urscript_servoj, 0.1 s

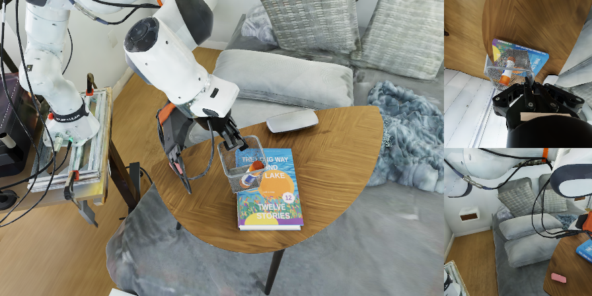R joints 1 30 -61 -86 53 115 -72, 564 -490 170, 51 -9 -86, -3 99 -12, 4. Camera 446 -892 748, 10 57 -82, 99 -17 0
servoj([0.0147, 0.5168, -1.0657, -1.5069, 0.9206, 2.0109, -1.2632])
rq_move(242)

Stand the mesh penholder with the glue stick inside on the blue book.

servoj([-0.1270, 0.6820, -1.0072, -1.2626, 0.9613, 1.9393, -1.1114])
rq_move(255)
